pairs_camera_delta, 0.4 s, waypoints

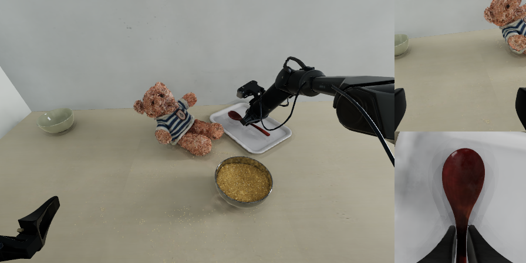R 182 -39 704, -29 43 86, 74 -47 48, 10. L -293 117 322, 4 -38 92, 100 10 0, 100. Camera 459, -4 -77 -64

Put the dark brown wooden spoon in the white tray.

R: position x=+3 y=+6 z=+7 rotation rx=+0.2 ry=+0.2 rz=+0.5 grip=-10 | L: position x=+0 y=+0 z=+0
